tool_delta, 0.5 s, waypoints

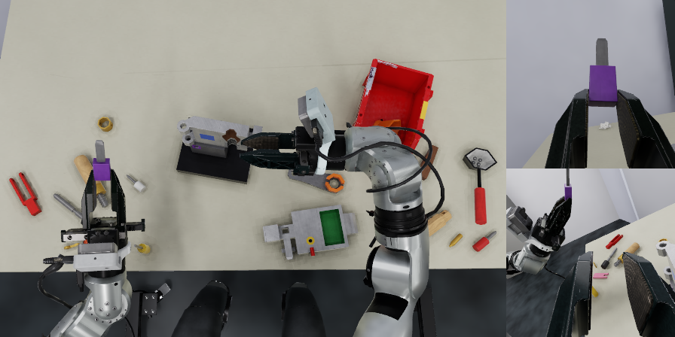R -6 586 184, -100 1 4, 4 48 88, 23. L -195 562 138, 3 -46 89, 98 19 6, 20. Camera 823, 0 97 26, 100 0 0

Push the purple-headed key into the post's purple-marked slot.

R500500500500500500499 L486606512484507494486
